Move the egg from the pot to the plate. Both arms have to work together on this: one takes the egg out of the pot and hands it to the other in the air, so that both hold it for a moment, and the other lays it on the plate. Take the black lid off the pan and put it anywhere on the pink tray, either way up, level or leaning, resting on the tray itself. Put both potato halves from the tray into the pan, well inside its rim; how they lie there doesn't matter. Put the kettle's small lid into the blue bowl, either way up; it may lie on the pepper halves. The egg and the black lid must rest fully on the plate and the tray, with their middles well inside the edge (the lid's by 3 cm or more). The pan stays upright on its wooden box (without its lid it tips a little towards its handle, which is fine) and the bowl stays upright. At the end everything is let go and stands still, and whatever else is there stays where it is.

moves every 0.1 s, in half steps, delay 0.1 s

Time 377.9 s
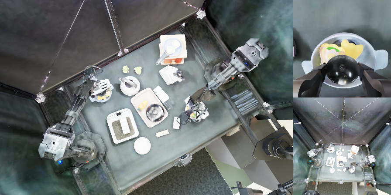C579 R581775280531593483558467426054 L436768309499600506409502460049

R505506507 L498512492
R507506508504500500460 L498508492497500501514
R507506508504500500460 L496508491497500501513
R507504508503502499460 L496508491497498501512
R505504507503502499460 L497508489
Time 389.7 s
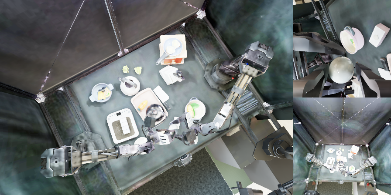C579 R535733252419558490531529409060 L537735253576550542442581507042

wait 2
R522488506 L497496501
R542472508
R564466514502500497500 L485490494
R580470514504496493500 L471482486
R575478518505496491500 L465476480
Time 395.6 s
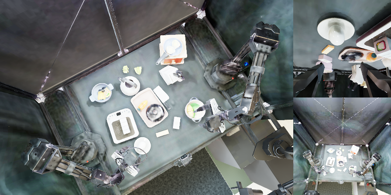C579 R564720266432573492534522409060 L487754226546571554424501565060

R505514499505496499500 L497494494
R504516498505498499500 L498498496
R504514498505498499500 L499498495
R504516500505498499500 L499500495
R505516499505498499500 L499498495
R505516499505498499500 L499500495
R504514498505498499500 L500498496
R504516498505498499500 L500498496
R505514499505498499500 L498498496
R505516499505498499500 L498500496
R504516498505498499500
R504516498505498499500
R505514499505498499500 L498502496
R504514500505498499500 L498500496
R505516499505498499500
R505516499505498499500
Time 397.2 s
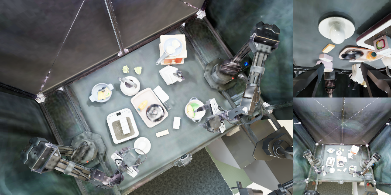C579 R564720266432573492534522409060 L487752226546571553424501565060

R505514499505498499500
R505516499505498499500
R505514499505498499500
R504516498505498499500
R504514498505498499500
R504516498505498499500
R505516499505498499500
R505514499505498499500
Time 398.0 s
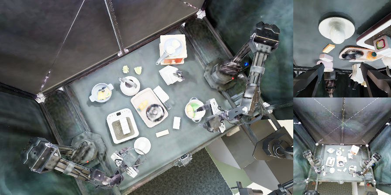C579 R564720266432573492534522409060 L487752225547571553424501565060

R504516498505498499500
R505516499505498499500
R504514498
R504516498505498499500
R504516498505498499500
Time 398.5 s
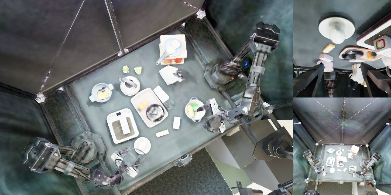C579 R564720266432573492534522409060 L487752225547571553424501565060

R505514499505498499500
R505516499505498499500
R504514498
R504516498505498499500
R505516499505498499500
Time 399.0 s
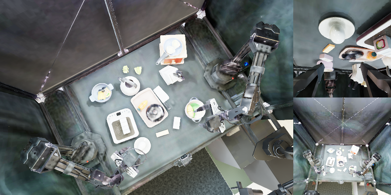C579 R564720266432573492534522409060 L487752225547571553424501565060

R505516499505496499500
done
